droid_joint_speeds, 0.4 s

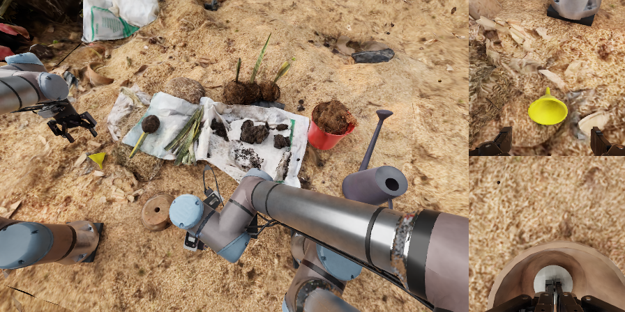R joints 148 -87 136 -139 -90 -77, 90 -48 42, 0 0 -100, -70 -72 0, 5. L joints 85 -76 110 -96 -101 -20, 395 485 96, -48 -15 -87, -31 95 0, 88. Camera 46 -163 788, 38 2 -93, 2 -100 -1

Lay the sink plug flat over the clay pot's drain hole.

[0.00, 0.00, 0.00, 0.00, 0.00, 0.00, 1.00, 0.00, 0.00, 0.00, 0.00, 0.00, 0.00, 0.00]
